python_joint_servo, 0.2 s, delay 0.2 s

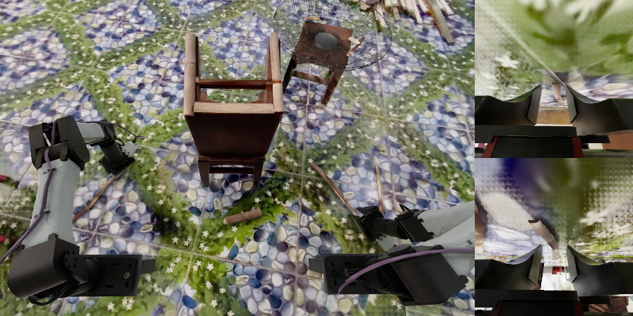R joints -65 178 71 16 -18 84, 185 -506 12, 26 15 -95, -52 86 0, 49. L joints 21 193 135 -39 -11 58, 356 514 12, -19 13 -97, -61 -79 1, 49. Camera 45 -2 899, 40 -2 -92, 0 -100 2
right.servo_j([-1.130, 3.113, 1.233, 0.275, -0.308, 1.460])
right.gripper.move(0.049)
left.servo_j([0.374, 3.376, 2.352, -0.679, -0.191, 1.015])
left.gripper.move(0.049)

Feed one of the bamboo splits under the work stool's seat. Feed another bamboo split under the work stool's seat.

right.servo_j([-1.132, 3.124, 1.242, 0.272, -0.309, 1.461])
right.gripper.move(0.048)
left.servo_j([0.374, 3.377, 2.349, -0.675, -0.191, 1.015])
left.gripper.move(0.007)
